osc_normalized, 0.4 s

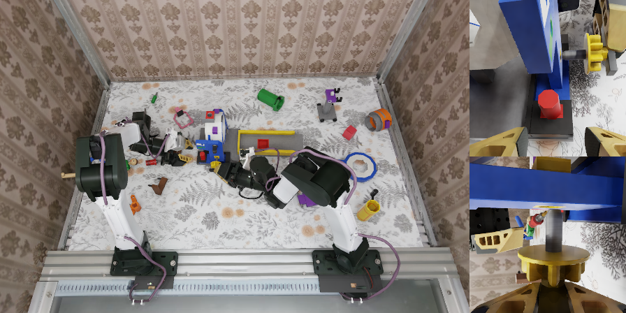R 290 84 45, 38 90 -24, 1 -26 -97, 14. L 351 184 68, 5 -87 -50, -99 0 -11, 38. Camera -158 1 948, 49 3 -87, 0 -100 -3

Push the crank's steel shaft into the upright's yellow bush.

[0.006, 0.000, 0.003, 0.000, 0.000, 0.000, 1.00, 0.000, 0.000, 0.000, 0.000, 0.000, 0.000, 0.18]
